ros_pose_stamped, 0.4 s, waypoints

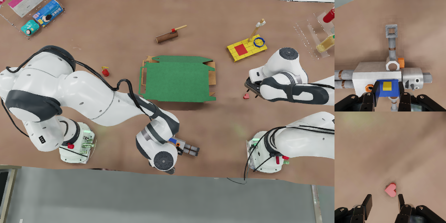R 266 -442 97, -7 -3 -100, 60 79 -7, 50. L -42 2 82, 26 -8 -96, 30 95 0, 36. Camera -145 23 1114, 26 0 -96, 5 -100 1
right_pose: {position: {x: 0.2664, y: -0.4423, z: 0.0975}, orientation: {x: -0.320, y: -0.947, z: 0.027, w: 0.026}}
right_gripper: {position: 0.0496}
left_pose: {position: {x: -0.0418, y: 0.0017, z: 0.0818}, orientation: {x: 0.153, y: 0.979, z: -0.019, w: 0.134}}
left_gripper: {position: 0.0356}

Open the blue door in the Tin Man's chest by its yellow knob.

right_pose: {position: {x: 0.2655, y: -0.4426, z: 0.0973}, orientation: {x: -0.320, y: -0.947, z: 0.027, w: 0.026}}
right_gripper: {position: 0.0501}
left_pose: {position: {x: -0.0431, y: -0.0017, z: 0.0806}, orientation: {x: 0.148, y: 0.979, z: -0.023, w: 0.136}}
left_gripper: {position: 0.0001}
